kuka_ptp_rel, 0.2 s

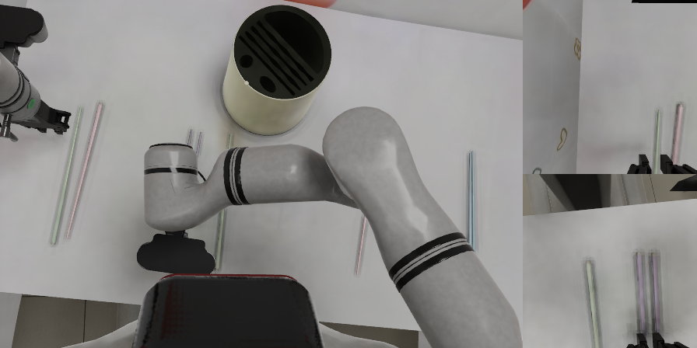R joints 89 123 -155 -62 -104 -66 99, 216 56 26, 0 0 -100, 16 99 0, 12. L joints -40 -86 -62 -74 119 -86 -26, 337 271 69, -1 0 -100, -9 -100 0, 19. Camera 144 11 905, 14 -9 -99, 0 -100 9

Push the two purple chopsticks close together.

R: PTP_REL {A1 0.53, A2 1.02, A3 0.39, A4 1.88, A5 0.29, A6 0.14, A7 -0.95}
R: GRIP(32.2)
L: GRIP(19.0)
